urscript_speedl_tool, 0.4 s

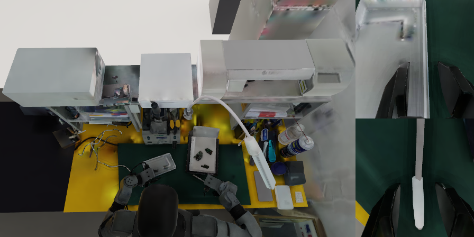R 206 1083 75, -15 99 8, 53 1 85, 36. L -92 1082 142, 74 61 29, 37 -1 -93, 30. Camera 1097, 1 92 39, 100 -1 0

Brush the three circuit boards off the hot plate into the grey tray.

speedl(in_tool([0.000, 0.000, 0.000, 0.00, 0.00, 0.00]), a=5) # right
rq_move(255) # right
speedl(in_tool([-0.001, 0.000, 0.000, 0.00, 0.00, 0.02]), a=5) # left
rq_move(255) # left
